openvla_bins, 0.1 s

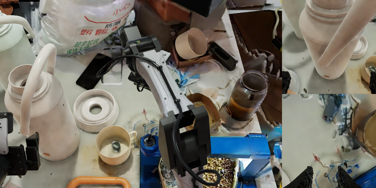R 39 -28 914, 24 29 93, 86 38 -34, 32. L -281 98 638, -2 -39 92, 100 -1 2, 94. Camera 886, 0 -57 -82

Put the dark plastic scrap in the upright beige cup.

134 125 134 130 134 135 83 128 128 128 128 128 128 255
